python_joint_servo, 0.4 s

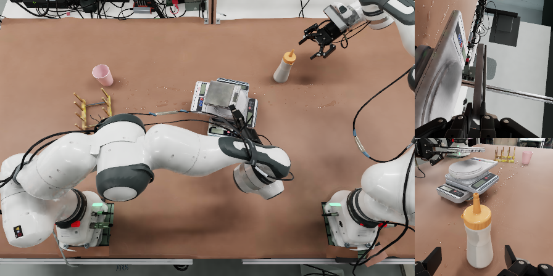R joints -31 66 44 -61 11 89 -117, 660 -397 152, -37 76 -53, 90 44 0, 84. L joints -70 54 -20 -82 92 73 123, 356 -65 192, 93 36 -5, -1 18 98, 14. Camera -90 33 1036, 36 0 -93, 0 -100 0
right.servo_j([-0.535, 1.153, 0.766, -1.057, 0.196, 1.558, -2.036])
right.gripper.move(0.084)
left.servo_j([-1.215, 0.944, -0.350, -1.430, 1.598, 1.272, 2.150])
left.gripper.move(0.014)

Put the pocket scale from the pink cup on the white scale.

left.servo_j([-1.312, 1.173, -0.301, -1.123, 1.663, 1.257, 2.418])
left.gripper.move(0.000)
